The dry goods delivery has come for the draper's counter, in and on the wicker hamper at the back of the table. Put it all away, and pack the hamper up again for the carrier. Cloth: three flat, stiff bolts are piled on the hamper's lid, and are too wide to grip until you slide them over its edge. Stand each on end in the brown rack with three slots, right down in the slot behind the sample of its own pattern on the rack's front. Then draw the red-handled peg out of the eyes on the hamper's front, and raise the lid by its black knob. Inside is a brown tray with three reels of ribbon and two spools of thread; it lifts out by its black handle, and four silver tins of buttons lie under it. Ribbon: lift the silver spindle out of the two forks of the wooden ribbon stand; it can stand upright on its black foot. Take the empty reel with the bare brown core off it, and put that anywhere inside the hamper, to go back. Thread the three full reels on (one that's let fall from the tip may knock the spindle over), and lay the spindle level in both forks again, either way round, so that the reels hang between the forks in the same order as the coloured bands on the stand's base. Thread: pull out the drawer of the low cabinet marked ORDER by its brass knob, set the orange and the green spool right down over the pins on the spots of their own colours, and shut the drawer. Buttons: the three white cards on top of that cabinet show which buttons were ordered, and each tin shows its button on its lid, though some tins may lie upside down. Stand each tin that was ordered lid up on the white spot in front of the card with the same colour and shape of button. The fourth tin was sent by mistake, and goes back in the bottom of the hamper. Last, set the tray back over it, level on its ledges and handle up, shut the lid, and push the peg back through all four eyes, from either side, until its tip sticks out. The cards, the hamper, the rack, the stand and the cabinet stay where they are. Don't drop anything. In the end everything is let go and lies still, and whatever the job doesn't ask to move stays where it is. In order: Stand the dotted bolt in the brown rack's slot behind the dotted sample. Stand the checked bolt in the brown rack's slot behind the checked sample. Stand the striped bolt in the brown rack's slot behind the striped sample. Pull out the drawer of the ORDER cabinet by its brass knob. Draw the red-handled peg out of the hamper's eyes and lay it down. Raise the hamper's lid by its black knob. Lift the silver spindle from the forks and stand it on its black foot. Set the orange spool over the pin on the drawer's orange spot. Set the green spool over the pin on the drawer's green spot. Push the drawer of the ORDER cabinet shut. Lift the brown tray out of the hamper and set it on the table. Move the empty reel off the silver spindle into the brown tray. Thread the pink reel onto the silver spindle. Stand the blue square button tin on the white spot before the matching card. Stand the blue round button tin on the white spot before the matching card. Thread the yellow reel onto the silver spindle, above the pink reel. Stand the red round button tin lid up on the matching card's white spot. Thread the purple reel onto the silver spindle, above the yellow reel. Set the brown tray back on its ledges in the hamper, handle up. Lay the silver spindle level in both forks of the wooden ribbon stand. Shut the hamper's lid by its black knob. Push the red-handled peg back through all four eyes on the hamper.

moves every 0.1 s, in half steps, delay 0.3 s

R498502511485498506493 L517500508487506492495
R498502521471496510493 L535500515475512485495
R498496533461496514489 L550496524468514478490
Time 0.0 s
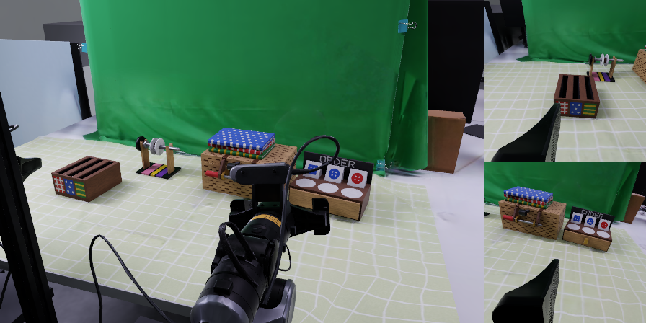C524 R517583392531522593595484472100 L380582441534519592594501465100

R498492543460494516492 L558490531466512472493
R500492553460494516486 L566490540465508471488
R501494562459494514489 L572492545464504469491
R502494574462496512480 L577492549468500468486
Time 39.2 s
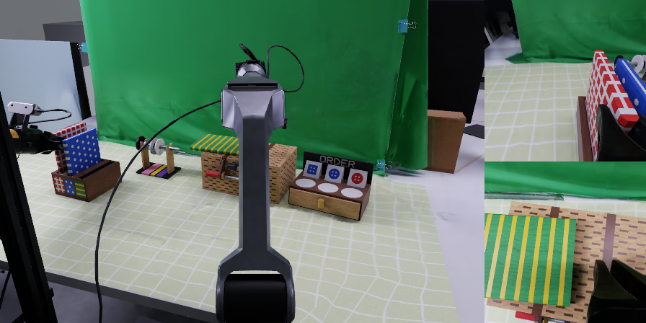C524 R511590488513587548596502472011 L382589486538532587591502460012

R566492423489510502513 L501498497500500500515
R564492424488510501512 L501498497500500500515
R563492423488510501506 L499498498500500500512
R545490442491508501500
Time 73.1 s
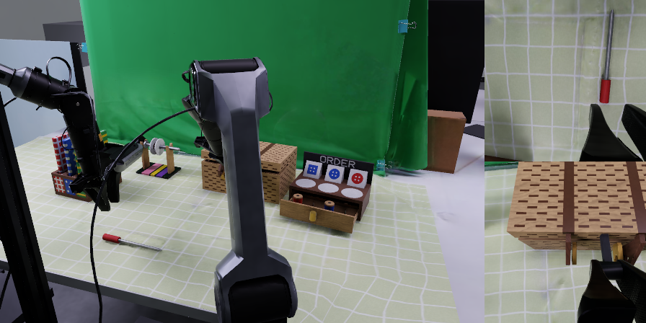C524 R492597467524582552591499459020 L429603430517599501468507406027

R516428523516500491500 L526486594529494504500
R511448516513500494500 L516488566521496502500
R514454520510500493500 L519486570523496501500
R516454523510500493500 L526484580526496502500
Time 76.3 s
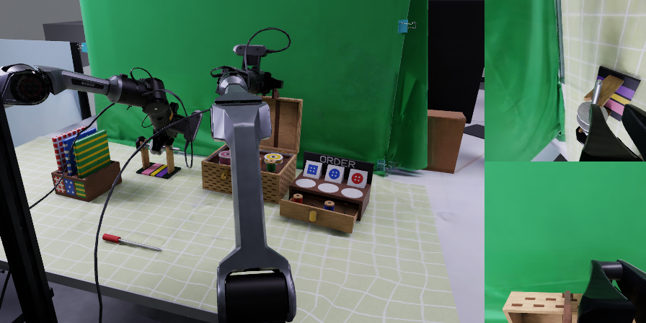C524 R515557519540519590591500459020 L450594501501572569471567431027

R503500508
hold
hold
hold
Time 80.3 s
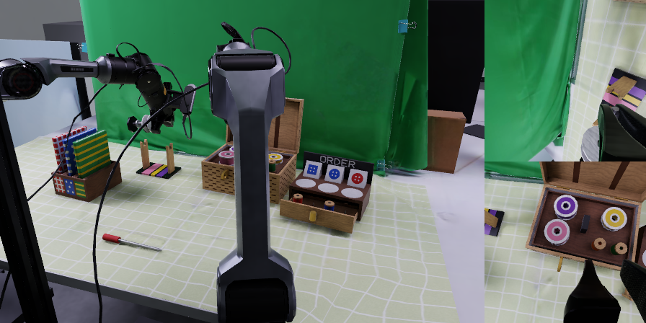C524 R501578471511585552598500480033 L450581504511573567486568428009

L500466461493492447492
L503472462490494446492
L508478463488500447492
L509482464487504449492
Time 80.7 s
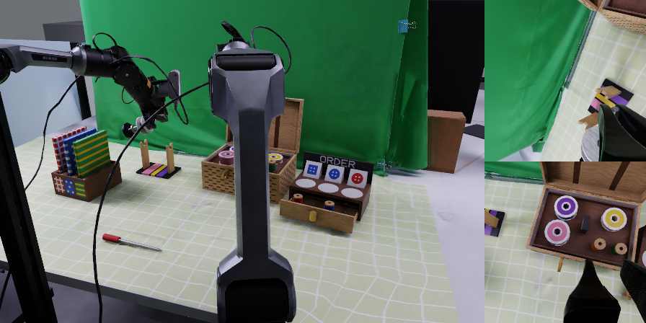C524 R501578471511585552598500480033 L448576498525571566509566425009

L508480473489504449492
L506476481492502450492
L503472493497496449492
L501468502502492450492
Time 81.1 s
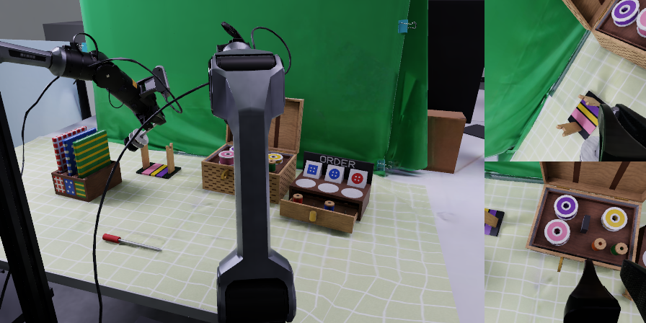C524 R501578472511585552598500480033 L447577492542568560527554420009

L507474500507486454492
L512482497508480458492
L497502502507468464492
L485518506506460469492
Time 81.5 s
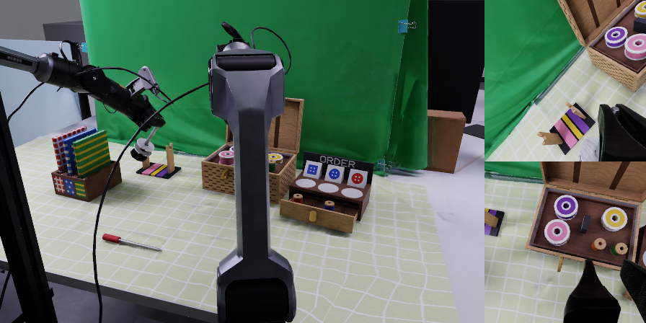C524 R501578472511585552598500480033 L447577490557559558541541418009

L485518506508462470492
L491514504512468468492
L496516505507480461492
L500516507505490455492
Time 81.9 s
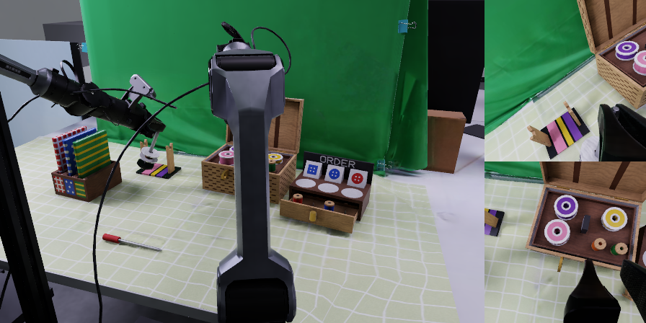C524 R501578472511585552598500480033 L446580490556547568561533428009

L502518506499500452492
L503520505496506452492
L505522504496506462492
L507520500498506472492
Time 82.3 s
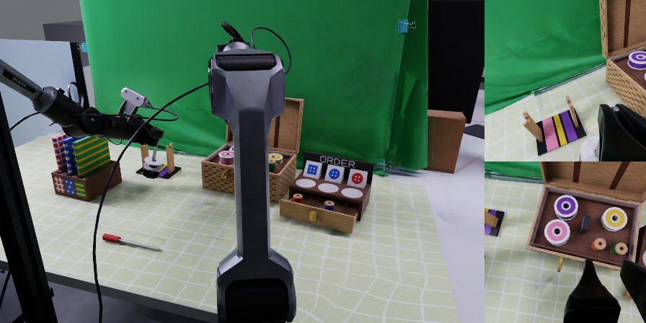C524 R501578472511585552598500480033 L445585490555535576574520436009

L504516499500504483492
L504506499502502489492
L503504501503502493492
L502504503
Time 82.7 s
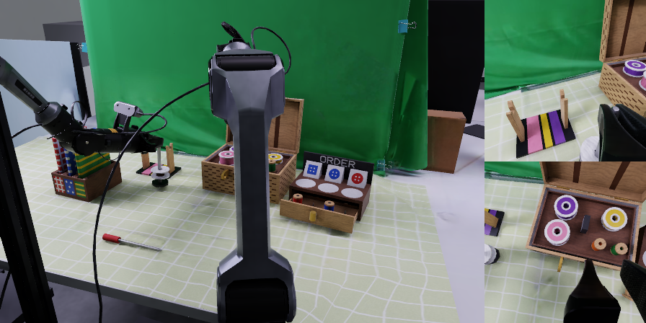C524 R501578472511585552598500480033 L445590491562528573576503435009

L501508502
L501510502
L501508502
L501504502
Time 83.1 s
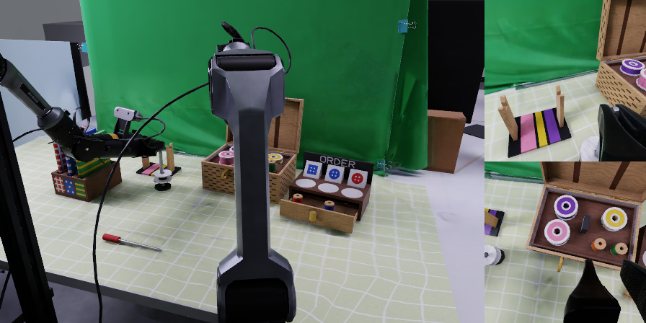C524 R501578472511585552598500480033 L445593490564527572575501434009

L501502502503500501492
hold
hold
hold
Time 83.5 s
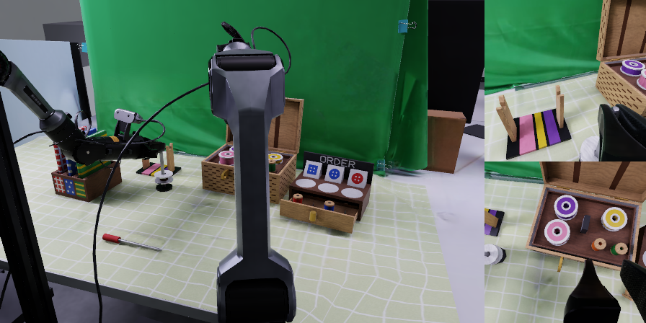C524 R501578472511585552598500480033 L446593490564525573575501434009

hold
R512514514498512501500 L499502503503500501526
R525530529495526503500 L499502503503500501526
R532540536492534506500 L500500500501500502519
R537544536489538505500
R531556527482532505500 L482486478499500503500
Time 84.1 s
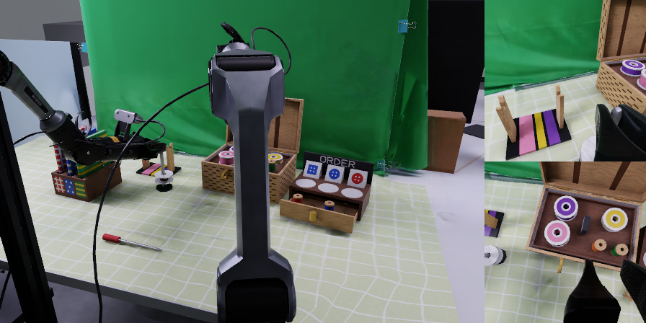C524 R501579473511585551597501477033 L446594490564524573575501434023

R524564520477526506500 L466480458497500502500
R517552508481518504500 L467478459
R510530500488510503500 L477492474485500510514
R506508498497506502500 L485506486475500520514
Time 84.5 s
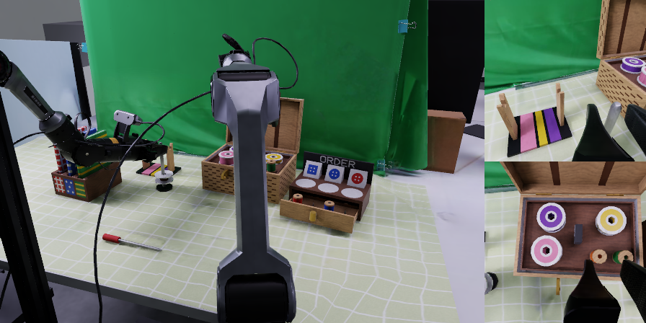C524 R505587479517589542592501460033 L444594489564525573575502434033

R504496499 L490522490463500528518
R504496499 L495524493463502530512
R503494498 L498528494461502532514
R503494498 L500528493464500529509
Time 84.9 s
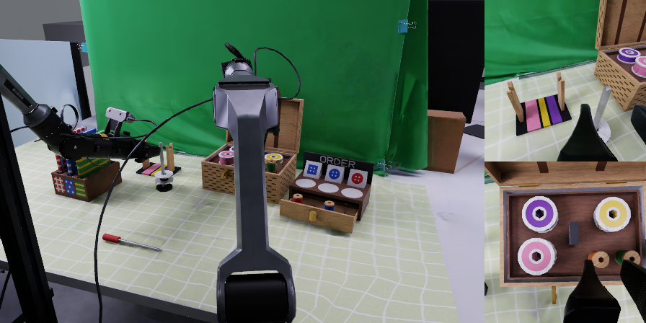C524 R506593480518592535590499456033 L441594484562536570574502433048

R503494498 L498518494473500521505
R502494496 L499514491475500520500
R501494497 L499516491475500520500
R501494497 L502518492476500521500
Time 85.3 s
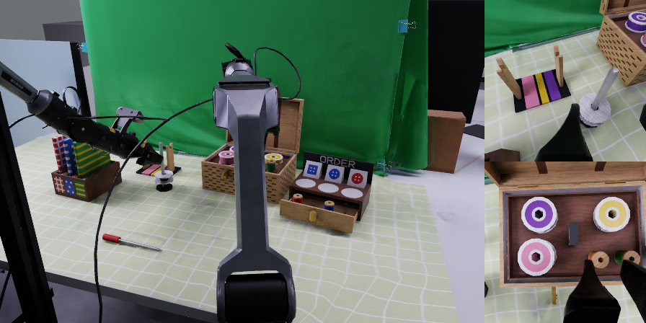C524 R507593480518592535589499455033 L440599484554559560573502432065

R501496497 L499522491476498521500
R501496497 L497522492474498523500
L495522493474498523500
L497516492480498516500
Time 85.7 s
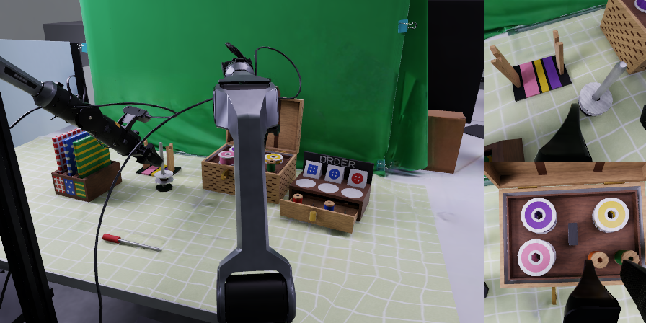C524 R507593480518592535589500455033 L440601483547571553573501432065

L499510491487498509500
L500504493493500505500
L503500493
L504500495
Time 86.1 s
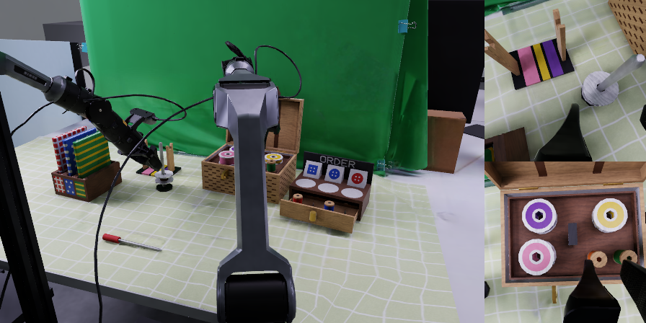C524 R507592479518592535589500455033 L439604483539581545574502432065

L504500495
L504500495
L502500496
hold
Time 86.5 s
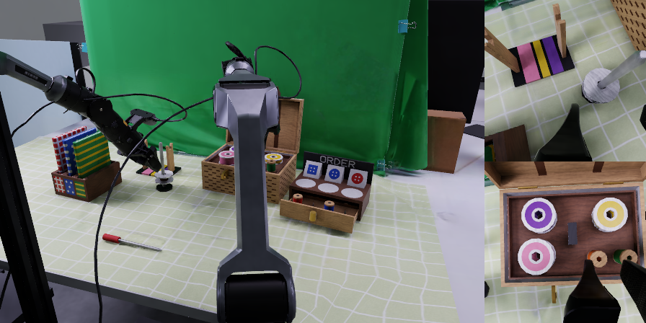C524 R507592479518592535589500455033 L439604483537582544574502432065

hold
hold
hold
R505522507499498498500
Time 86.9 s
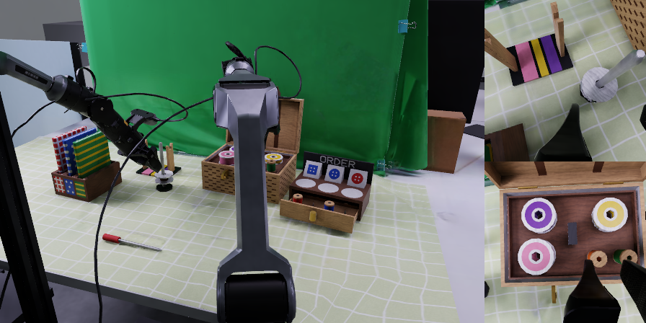C524 R507592479518592535589500455033 L439604482537582543574502433065

R508544512501498497500
R510562518
R509574520
R507554517
R503530512
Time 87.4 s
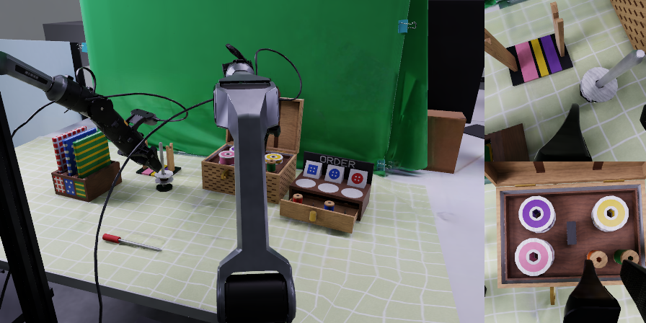C524 R507595479518592535589499455033 L439604482537582543574502432065

R501512509
R501506509
R500506507
R498506504500500500500
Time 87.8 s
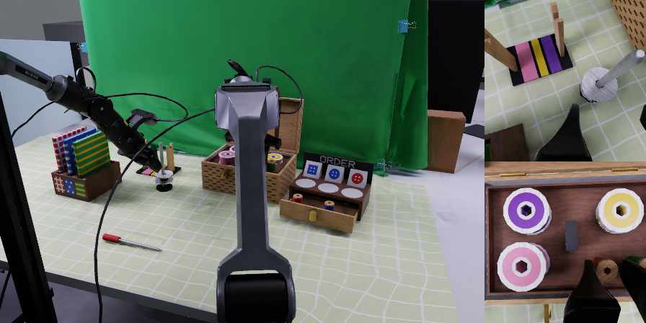C524 R508602481519592535589499455033 L439604482537582543574502432065

R498504501498500501467
R498502501498500501467
R498500501500500500480
R498500501500500500480
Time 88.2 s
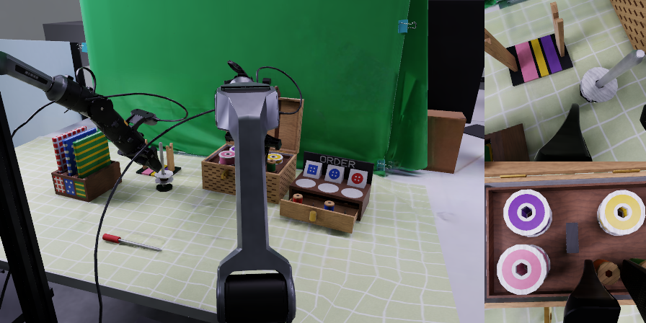C524 R508603481519592535589499455027 L439604482537582543574502432065

R498500501498500501480
R496468498
R497436495499498503490
R505410487508498502490
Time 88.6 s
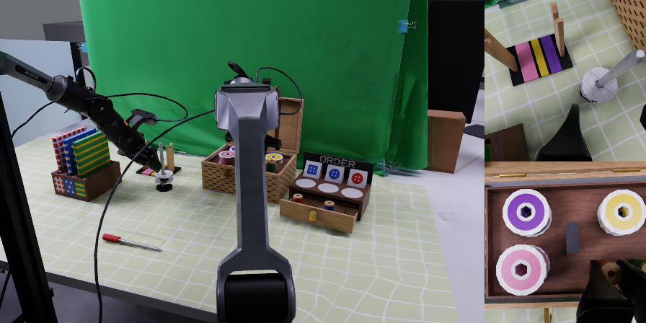C524 R508603481519592535589499455021 L439604482537582543574502432065

R514398481516498499490
R537422465514500500490
R554458451506500501490
R559486448
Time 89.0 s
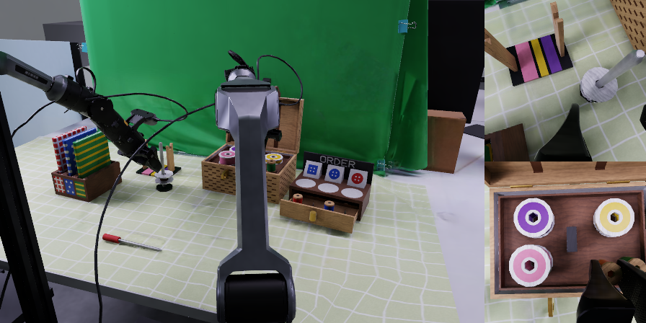C524 R509595481518591536589500455021 L439604482537582543574502432065

R560496446498500501490
R557496446
R555492450500498500490
R557492449
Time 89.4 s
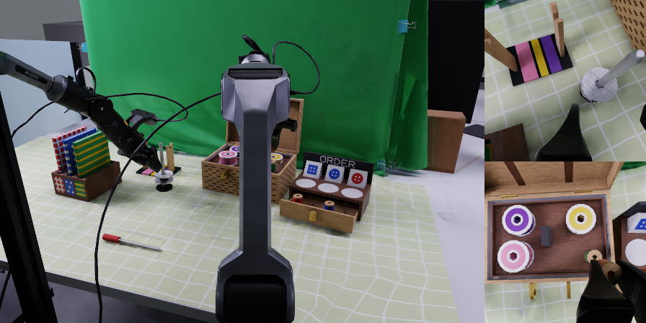C524 R517588473519590538589501454021 L439604482537582543574502432065

R559492448500498500490
R557494449498498501490
R554512451
R549530454500498500490
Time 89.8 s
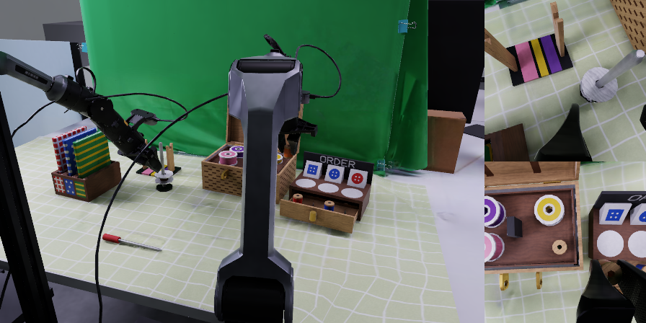C524 R528588464519591537589500454021 L439604482537582543574502432065

R537534465
R526546477
R515550487502498499490
R510552493
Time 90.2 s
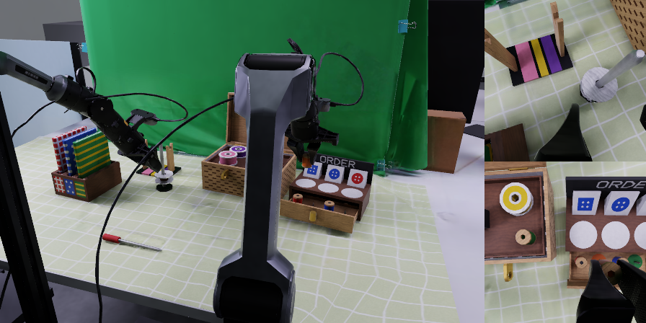C524 R537592456518592534588500453021 L439604482537582543574502432065

R506536498
R504536499
R503534498
R503534498
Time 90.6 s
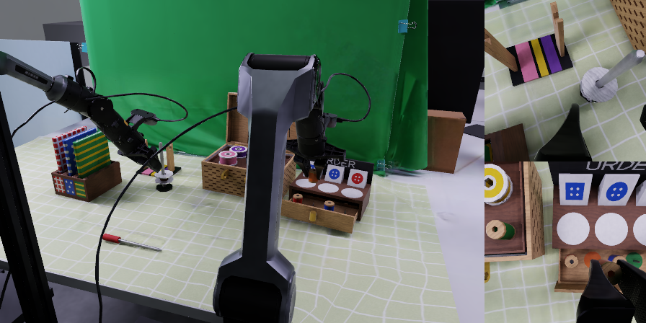C524 R540599453518592534589500454021 L439604482537582543574502432065

R503532498
R503526498
R502524499
R502522499
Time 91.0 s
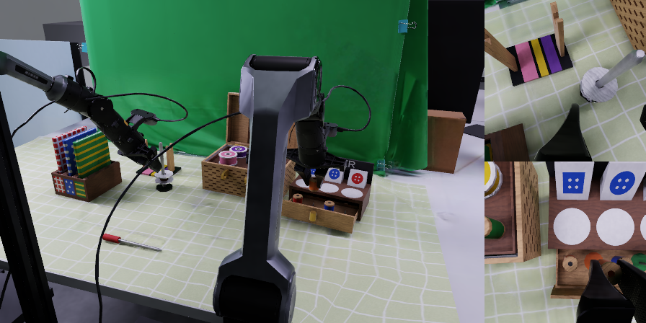C524 R540604453518592535589500454021 L439604482537582543574502432065

R502522499
R502522499
R502516499
R501510497
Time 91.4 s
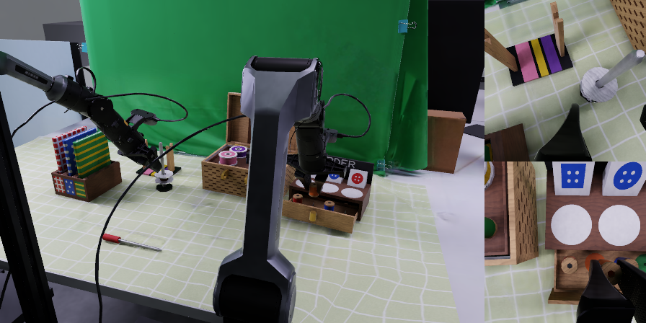C524 R541608453518592535589500454021 L439604482537582543574502432065

R501506497
R501504497
hold
hold
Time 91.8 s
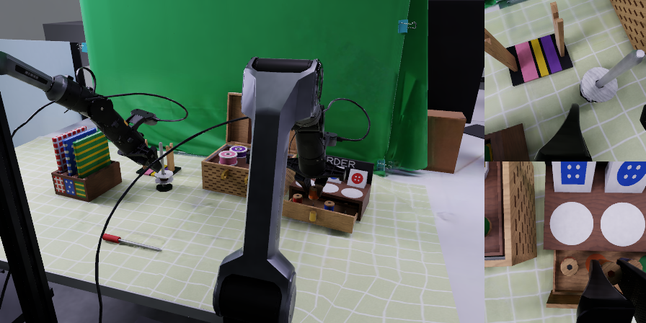C524 R541610453518592535589500454021 L439604482537582543574502432065

hold
hold
hold
hold
hold
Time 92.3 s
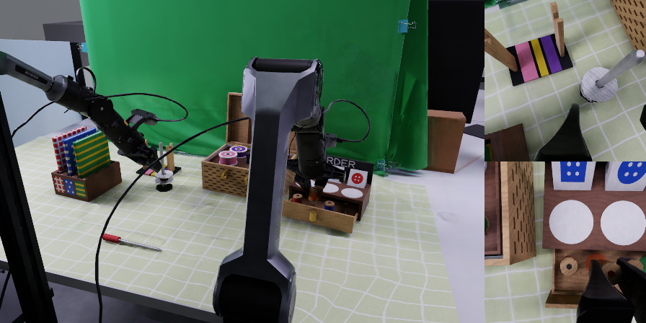C524 R541610452518592535589500454021 L439604482537582543574502432065

R496504501503504498490
R492510503508506497490
R491508504506504498490
R490500507
R490494507
R491494504
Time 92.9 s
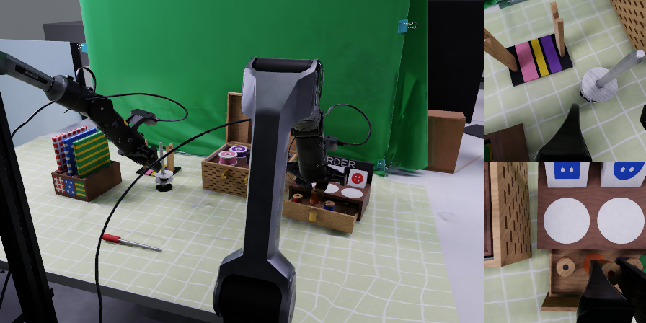C524 R541612452520591535588499452021 L439604482537582543574502432065

R491500504
R491506504
R492510503
R495512503
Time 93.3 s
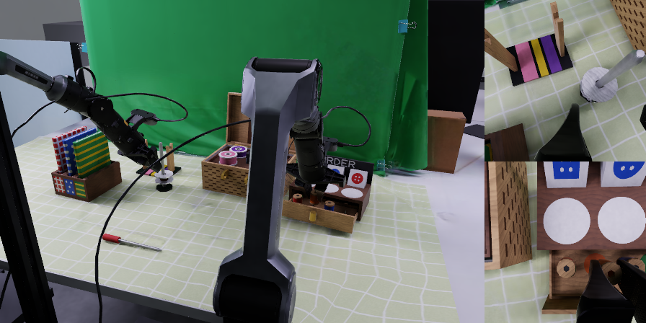C524 R541612452521591536587500451021 L439604482537582543574502432065

R497516502
R497520502
R500522500498502501490
R501520502
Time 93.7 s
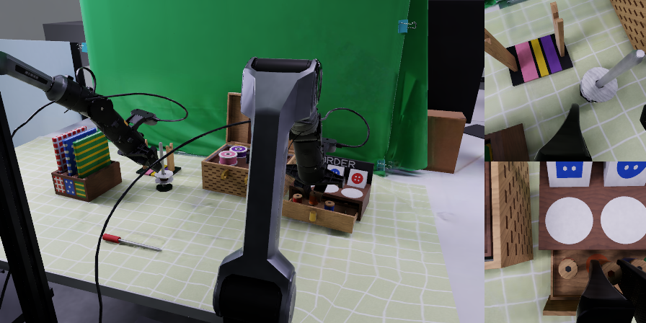C524 R541613452521590537588500452021 L439604482537582543574502432065

R498514501
R497510499
R496506501
R496506501
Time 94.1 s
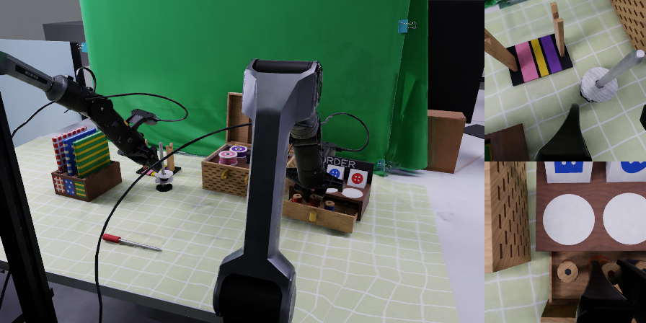C524 R541615452521590537587500451021 L439604482537582543574502432065

R496506501
R497506499
R497504499
hold
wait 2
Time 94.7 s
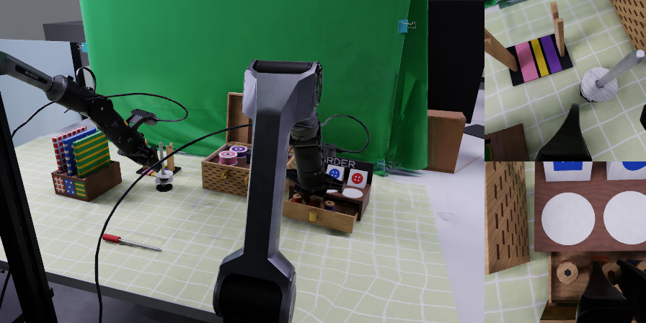C524 R541616452521591537587500451021 L439604482537582543574502432065

R500502500500500500514
R500500500500500500507
R500500500500500500505
hold
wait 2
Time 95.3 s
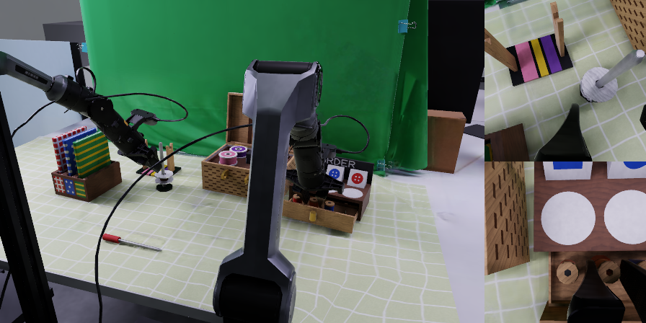C524 R541616452521591537587500451029 L439604482537582543574502432065

hold
R500468500
R499436498
R497400502501492502500
R494372509503486501500
R482368517503474501500
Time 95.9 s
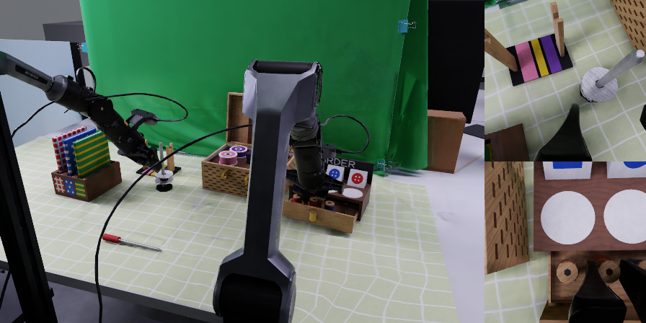C524 R541616452521591536587499451028 L439604482537582543574502432065

R476374519503466501500
R465404524500458500500
R455432531498454501500
R452456533501452502500
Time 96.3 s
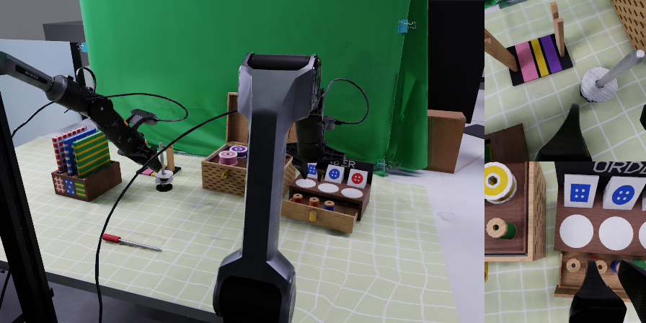C524 R539598455517590539592500460028 L439604482537582543574502432065

R453474534501452502500
R450486537501450502505
R450490537501450502505
R448490538503450501500
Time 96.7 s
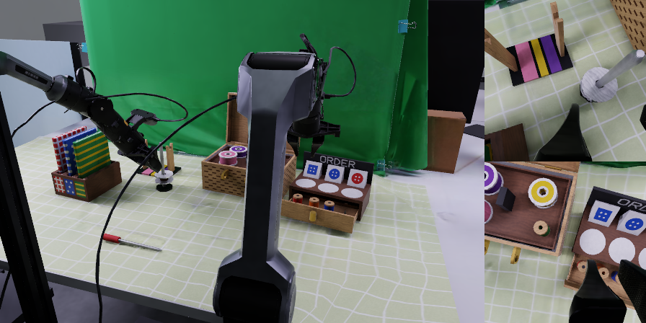C524 R534587460508590543599500483028 L439604482537582543574502432065

R448490538503452501500
R448490538503452501500
R452490536503454501500
R464492525501466502500
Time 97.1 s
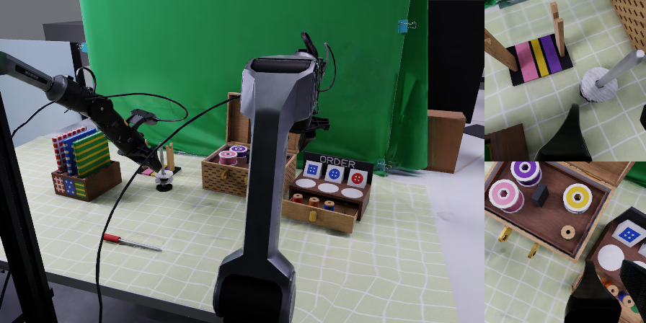C524 R527587466496590544600500510033 L439604482537582543574502432065

R474502515501476502500
R481510511501482502500
R484512511501486502500
R486510512501488502500
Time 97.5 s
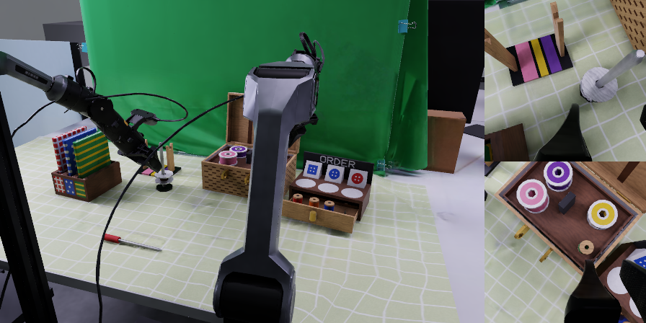C524 R521587472487589543595499531033 L439604482537582543574502432065

R486506512504490502500
R488502511504490502500
R489502512504490502500
R489506512503492501500
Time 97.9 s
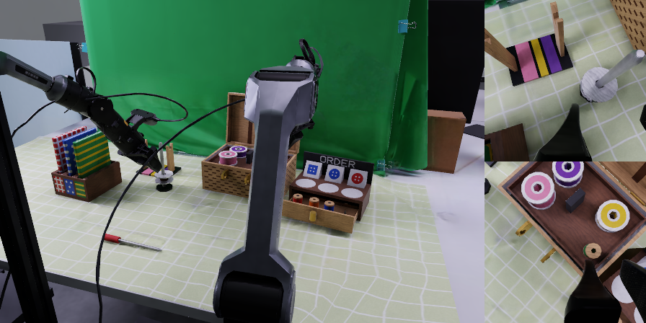C524 R519591473484590541593500538033 L439604482537582543574502432065

R491500511504494499500
R492492510506496501500
R496488508
R497490507
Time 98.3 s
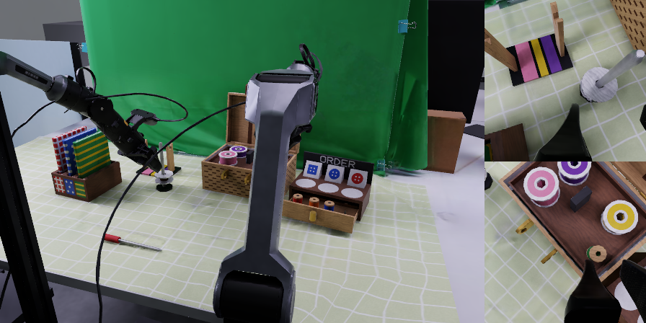C524 R518594473482590540591500541033 L439604482537582543574502432065

R496490505
R496490505
R498490504
R499492503
